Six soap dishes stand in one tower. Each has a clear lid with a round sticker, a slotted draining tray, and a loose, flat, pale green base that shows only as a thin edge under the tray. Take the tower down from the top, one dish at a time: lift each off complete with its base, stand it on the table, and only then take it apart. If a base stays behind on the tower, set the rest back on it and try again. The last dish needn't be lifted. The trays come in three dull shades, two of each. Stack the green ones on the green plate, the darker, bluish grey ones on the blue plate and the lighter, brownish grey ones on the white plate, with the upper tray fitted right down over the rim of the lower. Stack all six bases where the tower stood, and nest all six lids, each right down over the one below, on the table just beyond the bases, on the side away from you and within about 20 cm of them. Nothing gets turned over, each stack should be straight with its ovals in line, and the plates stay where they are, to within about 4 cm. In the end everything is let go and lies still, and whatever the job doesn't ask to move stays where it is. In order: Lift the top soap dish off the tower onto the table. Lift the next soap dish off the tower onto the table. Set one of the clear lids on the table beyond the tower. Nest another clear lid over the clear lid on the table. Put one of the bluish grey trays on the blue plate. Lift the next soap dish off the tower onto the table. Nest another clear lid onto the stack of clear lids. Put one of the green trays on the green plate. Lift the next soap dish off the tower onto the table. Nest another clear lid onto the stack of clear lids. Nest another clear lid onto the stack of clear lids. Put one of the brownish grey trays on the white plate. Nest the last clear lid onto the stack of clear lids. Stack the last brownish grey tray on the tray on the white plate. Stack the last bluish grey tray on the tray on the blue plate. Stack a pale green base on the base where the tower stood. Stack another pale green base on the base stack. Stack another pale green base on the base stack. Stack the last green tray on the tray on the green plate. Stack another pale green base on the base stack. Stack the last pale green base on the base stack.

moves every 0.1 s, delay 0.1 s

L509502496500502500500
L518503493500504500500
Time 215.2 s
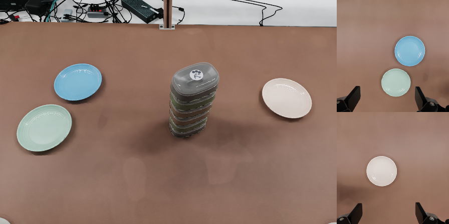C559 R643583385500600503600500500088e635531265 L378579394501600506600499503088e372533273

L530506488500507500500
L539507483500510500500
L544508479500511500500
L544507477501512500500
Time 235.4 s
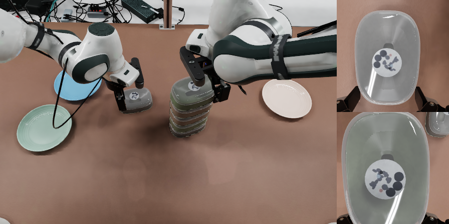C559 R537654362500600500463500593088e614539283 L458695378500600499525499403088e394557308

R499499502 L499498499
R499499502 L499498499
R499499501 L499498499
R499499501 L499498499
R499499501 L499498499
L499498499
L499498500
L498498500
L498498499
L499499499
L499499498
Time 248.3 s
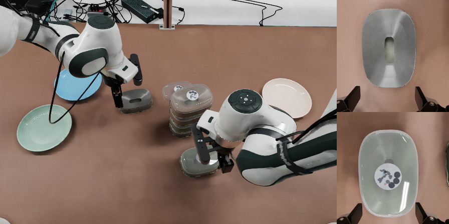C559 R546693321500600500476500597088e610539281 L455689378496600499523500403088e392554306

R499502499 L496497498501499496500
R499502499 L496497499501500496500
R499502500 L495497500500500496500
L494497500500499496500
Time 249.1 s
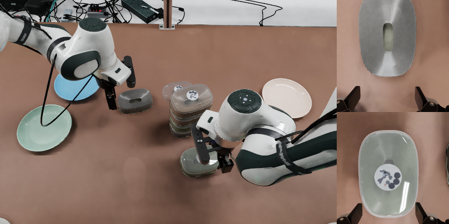C559 R546694321500600500476500597088e610540281 L450689376496600499522500403088e390552304

L505496502501499496500
L505496503501499496500
L503496502501499497500
L501497502
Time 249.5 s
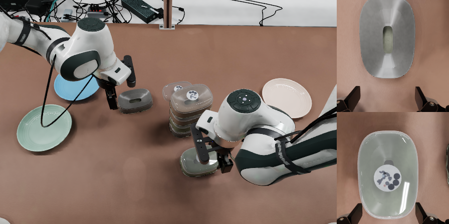C559 R546694321500600500476500597088e610540282 L451689376499600500523500403088e390551304

L499499501
L499500501
hold
hold
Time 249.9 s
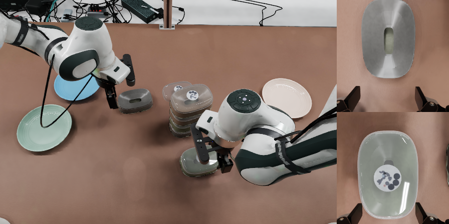C559 R546694321500600500476500597088e610540282 L451688376500600500523500403088e390551303

hold
hold
hold
R501499500500500500482 L502510501
R501499500500500500482 L503519502
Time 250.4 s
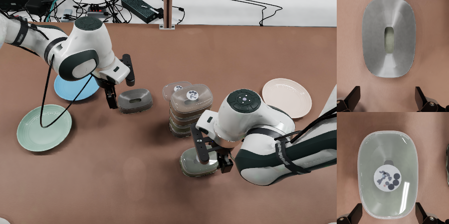C559 R546694321500600500476500597088e610540282 L451688377500600500524500403088e390551304

R501499500500500500483 L504526502
R501500500500500500490 L506531503
R502490499500500500490 L509530503
R503480498500500500490 L511526504
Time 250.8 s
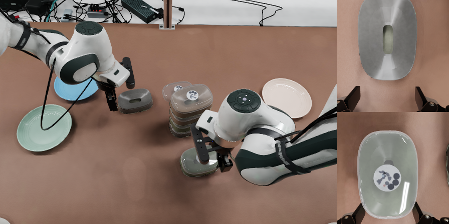C559 R546694321500600500476500597080e610540281 L451692376501600500524500403088e391552305

R503466499 L510518506
R503453501 L508512508
R504444505 L506507510
R505440507 L505506511
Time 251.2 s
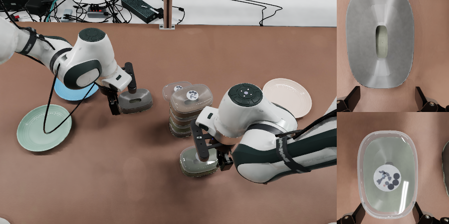C559 R545688321499600498477502597080e612538277 L452697374501600499523499403088e392554307

R506441509 L508507511
R506444509 L512508511
R505446509 L514508510
R504448509 L514508508
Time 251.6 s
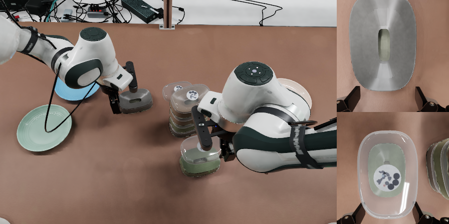C559 R544672323500600499477501597080e617533266 L454696376501600500522499403088e392555307

R503449511 L510507507
R502449512 L506506506
R501451517 L503505505500498502500
R500453522 L501505505500498502500
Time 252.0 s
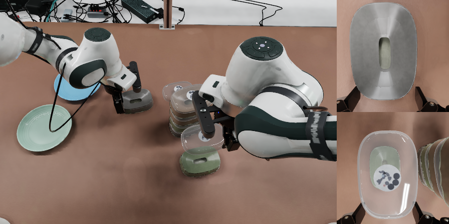C559 R544658326500600500477500597080e621531259 L456697376502600500522500402088e394556308

R499462531 L501505505500498502500
R497471538 L501505504
R495482545 L501504502
R493492550 L501502501
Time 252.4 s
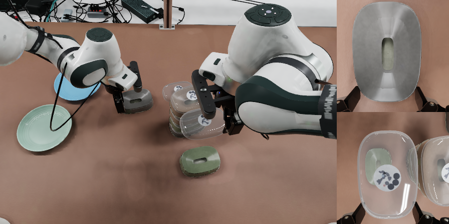C559 R542646333499600501477499597080e622531258 L456698378501600500524500403088e394557309

R491500554
R491505557499498497490
R490507558499498497490 L500498499
R490506558499498497490 L499498499
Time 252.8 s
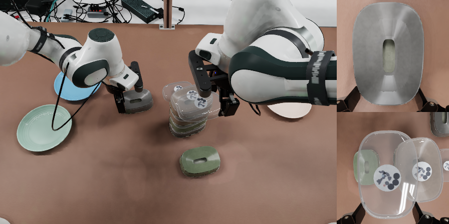C559 R539644346498600500477499597080e619533267 L457699378500600500524500403088e394558310

R490505558 L499498498
R491503558 L499498499
R491502558 L499498499
R491502558 L499498498
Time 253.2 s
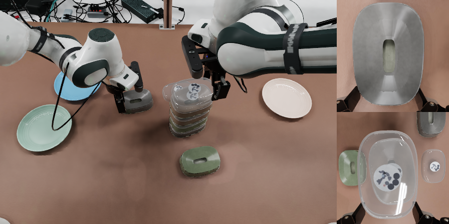C559 R536645360498600499477501597080e615537279 L457699378500600500524500403088e394558310

R491502558 L499498498
R491503559 L499498499
R491505559 L499498498
R491507559501498498490 L499498498
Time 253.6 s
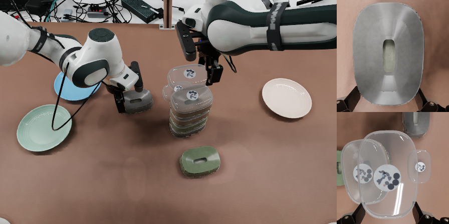C559 R532645373498600499477501597080e612543290 L457699378500600500524500403088e394558310

R491514557501498498490 L499498499
R492520555502499497490 L499498499
R493531547502499497490 L499499499
R494539540502499497490 L499499498
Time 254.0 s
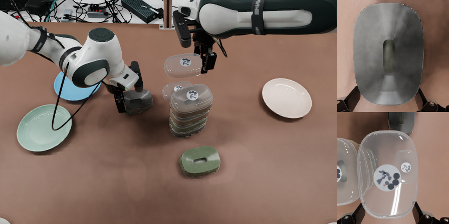C559 R529647387497600498477501597080e608552300 L457699378500600500524500403088e394558310

R496546531502498497490 L499500498
R498548527502498497490 L499500498
R499549523503498498490 L499500498
R500548521503499498490
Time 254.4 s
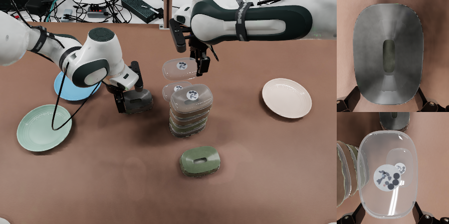C559 R528660392498600497477503597080e605560307 L457698378500600500524500403088e394558310

R501548520504499498490
R502548519504499498490
R501548518504499498490
R501549517504499498490
